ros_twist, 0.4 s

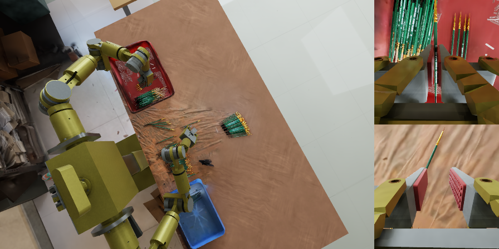R 487 18 63, 32 25 -91, 32 -94 -14, 28. L 363 405 108, -20 -4 -98, -17 99 0, 4. Camera 426 -26 1287, 4 7 -100, 89 -46 0

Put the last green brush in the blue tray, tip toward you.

right_twist: {linear: {x: 0.027, y: 0.043, z: -0.010}, angular: {x: -0.16, y: -0.17, z: 0.25}}
right_gripper: {position: 0.031}
left_twist: {linear: {x: -0.023, y: 0.037, z: -0.017}, angular: {x: 0.02, y: 0.03, z: -0.12}}
left_gripper: {position: 0.000}
